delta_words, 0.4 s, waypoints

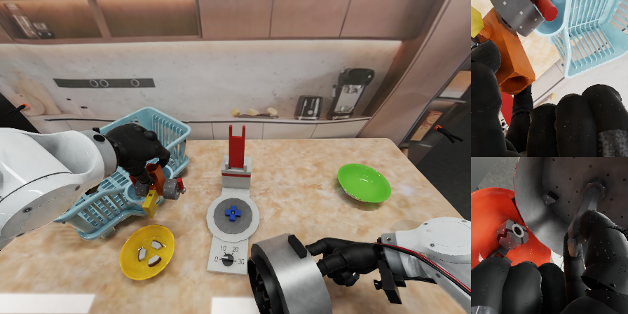R 138 444 115, -96 -14 -25, 22 -92 -33, 16, tips 0 -138 182, -4 -160 182, -10 -141 106, 3 -138 95, 18 -131 88. L -183 338 283, 18 98 -1, 9 -1 100, 25, tips -4 135 182, -2 171 178, -14 141 92, 4 140 85, 17 139 82. Camera 615, 0 71 70, 100 0 0

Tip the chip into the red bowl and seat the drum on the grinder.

R right 20 down 13 away 5 tipnear 2 cw 3 tipleft 13 close 16t500499500l500500500 L right 0 tipaway 0 close 19t500500500i500501500m500500500
